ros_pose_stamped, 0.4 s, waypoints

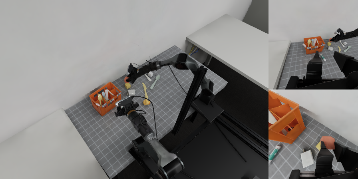R 490 19 89, 52 43 -73, 63 -78 -1, 28. L 222 260 282, 86 -18 -47, -20 -98 1, 49. Camera -286 585 1197, 47 -39 -79, -63 -78 0
right_pose: {position: {x: 0.4899, y: 0.0192, z: 0.0891}, orientation: {x: -0.879, y: -0.308, z: -0.343, w: 0.126}}
right_gripper: {position: 0.0280}
left_pose: {position: {x: 0.2223, y: 0.2604, z: 0.2820}, orientation: {x: 0.853, y: -0.084, z: 0.512, w: 0.054}}
left_gripper: {position: 0.0487}

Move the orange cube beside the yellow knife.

right_pose: {position: {x: 0.4677, y: -0.0400, z: 0.0491}, orientation: {x: -0.894, y: -0.241, z: -0.364, w: 0.098}}
right_gripper: {position: 0.0000}
left_pose: {position: {x: 0.2207, y: 0.2591, z: 0.2824}, orientation: {x: 0.856, y: -0.089, z: 0.505, w: 0.059}}
left_gripper: {position: 0.0491}
